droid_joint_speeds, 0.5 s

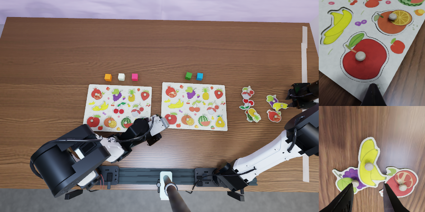R joints -46 128 105 -66 1 42, 305 -560 62, 0 -2 -100, -100 -4 0, 30. L joints -50 101 14 50 8 6, 204 -21 18, 42 -70 -58, -86 -51 -1, 0. Camera 60 0 795, 29 -1 -96, 1 -100 1

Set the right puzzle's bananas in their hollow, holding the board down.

[0.00, 0.00, -0.04, 0.04, 0.00, 0.01, 0.69, -0.01, -0.01, 0.00, -0.01, -0.02, 0.01, 1.00]
